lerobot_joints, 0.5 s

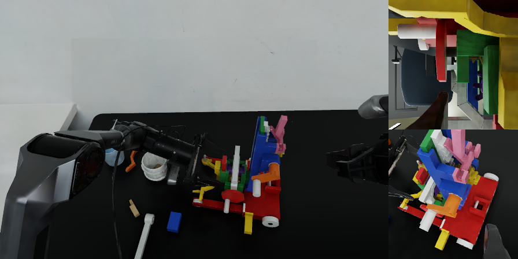R joints 18 53 -46 2 44 7, 253 -209 304, 63 23 -74, 21 -97 -12, 35. L joints -14 141 -91 -76 72 -48, 383 -15 100, -17 -91 -38, 98 -19 1, 96. Camera 20 25 635, 68 3 -73, -1 -100 -4
{"right_j1.pos": 18.4, "right_j2.pos": 52.9, "right_j3.pos": -46.1, "right_j4.pos": 1.9, "right_j5.pos": 44.1, "right_j6.pos": 6.9, "right_grip.pos": 34, "left_j1.pos": -13.9, "left_j2.pos": 140.7, "left_j3.pos": -90.7, "left_j4.pos": -75.9, "left_j5.pos": 72.0, "left_j6.pos": -48.2, "left_grip.pos": 96}

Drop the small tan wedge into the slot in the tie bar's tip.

{"right_j1.pos": 31.5, "right_j2.pos": 70.1, "right_j3.pos": -56.1, "right_j4.pos": -1.4, "right_j5.pos": 42.7, "right_j6.pos": 17.1, "right_grip.pos": 34, "left_j1.pos": -6.4, "left_j2.pos": 127.6, "left_j3.pos": -86.2, "left_j4.pos": -65.6, "left_j5.pos": 74.4, "left_j6.pos": -43.4, "left_grip.pos": 41}
